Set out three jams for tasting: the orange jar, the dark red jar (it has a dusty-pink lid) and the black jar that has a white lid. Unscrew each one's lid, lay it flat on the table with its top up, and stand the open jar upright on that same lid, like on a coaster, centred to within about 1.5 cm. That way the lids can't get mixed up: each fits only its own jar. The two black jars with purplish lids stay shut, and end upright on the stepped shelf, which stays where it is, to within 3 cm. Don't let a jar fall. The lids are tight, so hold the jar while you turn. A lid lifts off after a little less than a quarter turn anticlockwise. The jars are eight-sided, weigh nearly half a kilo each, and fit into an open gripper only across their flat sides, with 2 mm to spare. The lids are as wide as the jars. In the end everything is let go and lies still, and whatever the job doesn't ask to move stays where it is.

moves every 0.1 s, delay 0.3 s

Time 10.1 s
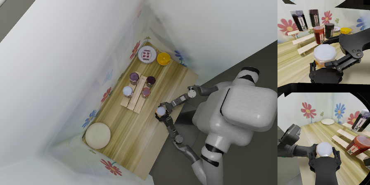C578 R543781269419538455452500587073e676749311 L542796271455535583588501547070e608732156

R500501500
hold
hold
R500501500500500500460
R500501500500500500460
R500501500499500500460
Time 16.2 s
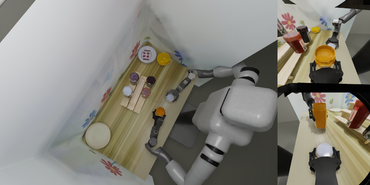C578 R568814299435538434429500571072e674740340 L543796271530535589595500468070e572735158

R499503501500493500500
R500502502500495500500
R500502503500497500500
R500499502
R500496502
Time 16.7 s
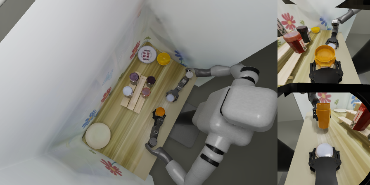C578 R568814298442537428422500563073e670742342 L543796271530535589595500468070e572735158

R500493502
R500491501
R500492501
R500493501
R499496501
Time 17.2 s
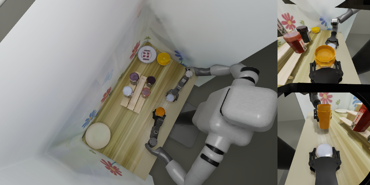C578 R568812299444537426421500561073e670741343 L543796271530535589595500468070e572735158

R499498501
hold
hold
hold
hold
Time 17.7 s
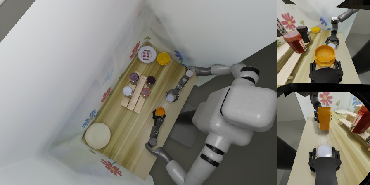C578 R568810299443537426421500561073e672739344 L543796271530535589595500468070e572736158

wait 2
R502494502500501500500 L503500504
R505488504500502500500 L506500508
R515473510500506500500 L514499516
R524460515499510501500 L519498521
R533457515498514501500 L522497525
R538458515498516501500 L523497527
R539462512498515501500 L523497527
R537466510498515501500 L521497525
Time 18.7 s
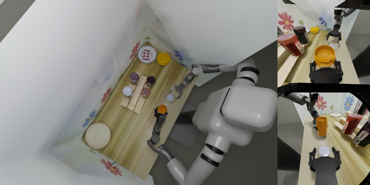C578 R574797305433535434430499571073e683728348 L548797277529536589595500469070e573738160

R529476505498511500500 L516497518
R523486501498506499500 L512497513e508508508
R512494501499503499500 L506498508e507506505
R505499498e503496498 L503497504
R501500499e503501496 L501498501
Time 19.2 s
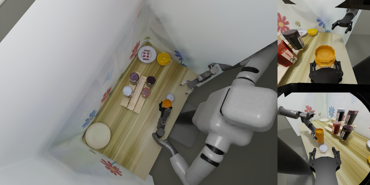C578 R589779312417531454451499587073e696700354 L557797288530535589595500468070e576742164

L501498501
L502499501
L502499501
L501499501
hold
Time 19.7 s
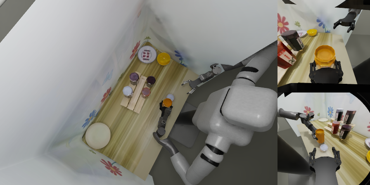C578 R591778312416531455453500588073e697697355 L558796289530535589595500468070e578743165

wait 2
L505499506
L510500512
L518499521
L523499527
L523500527
L520502523
L511506513
L505507505
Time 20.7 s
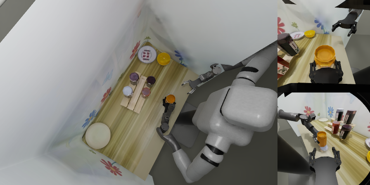C578 R591778312416531455453500588073e697697354 L566796298530535589595500468070e580747169

L500507501
L500506501
L499504500
hold
hold
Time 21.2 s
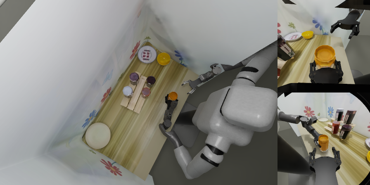C578 R591778312416531455453500588073e697697354 L571799302530535589595500468070e582749173

hold
L499501500500500500514
hold
hold
L500502499
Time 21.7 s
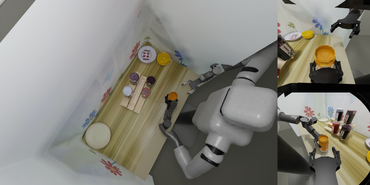C578 R591778312416531455453500588073e697697354 L570799303530535589595500468070e582749174

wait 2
R496499497 L500501497
R493499494 L499500496
R485496487500499500500 L498498493
R479495482 L497496490
R472492476500498501500 L496495487
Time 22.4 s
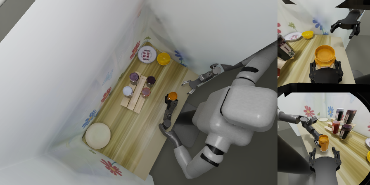C578 R590778312417532455453500588073e697698354 L570799302530534589595500468071e582749173

R468492472 L495494484
R465490470500498501500 L492493480500499500500
R465489467500498500500 L489492478
R465488466500498500500 L475489480500494501500
R466488464500498501500 L461487482500489501500
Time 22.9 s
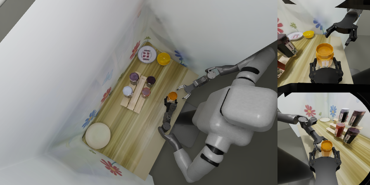C578 R579778301418534453450500587073e697710349 L568796296530534589595500468071e581746169

R469489465500498501500 L449487489500485500500
R472489465500498500500 L442489494499482500500
R475489468500498500500 L438488499500480501500e511508508
R478489469500498501500 L437487502500480501500e511513515
R483492474500498501500 L443489505500482500500
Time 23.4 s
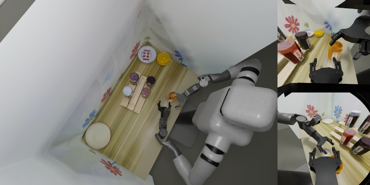C578 R563775284421537451447500585073e690729340 L549791289513534593599500486071e582742163

R486493479500498500500 L449490508501484500500
R491496486 L466495508501489500500
R494496490 L480497506501494501500
R497499495 L491499503
L497500501
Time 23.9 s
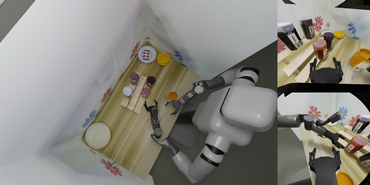C578 R554772271423538449445500583073e681740333 L521786291483535592598500518071e584747169

hold
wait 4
L499502506
L497505513499501500500
L496505517
L496505518
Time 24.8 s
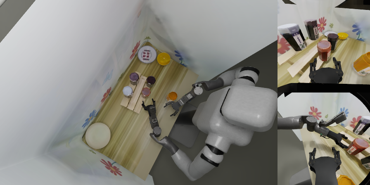C578 R553771269423537448444500583073e680742332 L517786293479534592598500522071e584749172

L497505516
L497504514
L497504512
L498503510
L498502508
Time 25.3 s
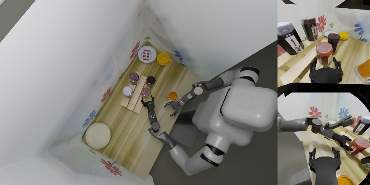C578 R553771269423537448444500583073e680742332 L516789300480535592598501521071e581752179

L498502507
L498503507
L498503508
L498502509
L498502509
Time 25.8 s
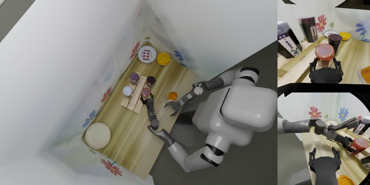C578 R553771269423537448444500583073e680742332 L515790305480535592598500521071e579753183

L498502508
L499502507
L499500504
hold
hold
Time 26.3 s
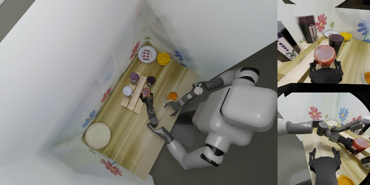C578 R553771269423537448444500583073e680742332 L514792309480535592598500521071e577754186

hold
hold
L500500500501500500460
L500500500501500500460
L501500500500500499460
L501500500500500499460
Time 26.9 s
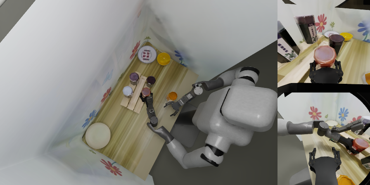C578 R553771269423537448444500583073e680742332 L514792310480535592598501521071e577755187

L500500500500500500460
L501497499
L502494499
R500500501 L504488492500499500490
R500499501 L504482484501497501490
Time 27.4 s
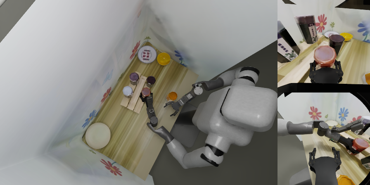C578 R553771269423537448444500583073e680742332 L514792310480535592598500521070e578754186

R498497504 L505483468501494501490
R496496506 L508487455501492501490
R490496503 L510495443500489500490
R486498499 L512498437500488500490
R479503489 L513505433500488500490
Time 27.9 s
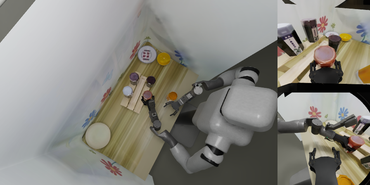C578 R553771270423538449445500583073e679742332 L517787300475535590596500527070e585751178

R475508481 L513509433500487501490e550466473
R472511475 L512513438500488500490e545469483
R471514472 L511513445500490499490
R478511476 L506510460500493500490
R484509482 L504508472500494500490
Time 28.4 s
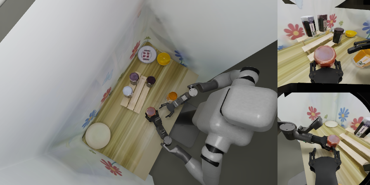C578 R543773265423538449445500583073e670748328 L522790267456534583588500547070e606738161

R492505491 L501502487500497501490
R497501497 L499499497
L497496501
L497496501
L497496501
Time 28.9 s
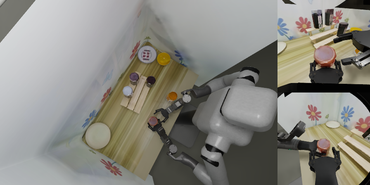C578 R535778256423538449444500583073e660753321 L526795252449535578583500555070e616730158

L497496501
L498497501
L499498501
L499498500
hold
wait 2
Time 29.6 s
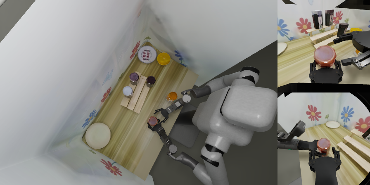C578 R534778256423537449444500583073e660753321 L525794252448535578583500555070e615730158

hold
R495501497500499500500
R491503495500498500500
R489504493
R489505493
R492504493
R493503495
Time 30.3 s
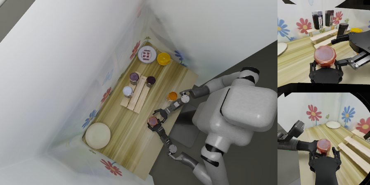C578 R532778255424537448443500582073e658754320 L525794252448534578583500555070e615730158

R494503495
R493503496
R493504495
R492504495
R493504495
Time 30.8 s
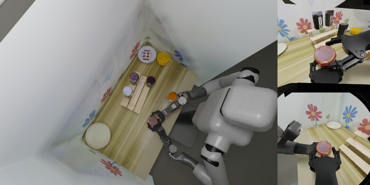C578 R528780252424537447443500582073e653755318 L525794252448534578583500555070e615730158

R493503495
R496502497
hold
hold
hold
